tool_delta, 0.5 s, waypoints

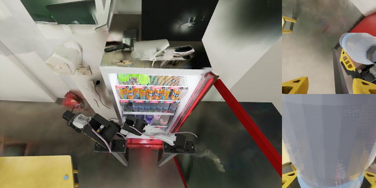R -354 1084 376, -95 25 18, 18 0 98, 54. L -390 920 322, -18 96 21, 73 -1 68, 45. Camera 1419, 0 84 55, 100 0 0

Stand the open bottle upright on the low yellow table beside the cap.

R500500500500500500459 L516557501500507503501
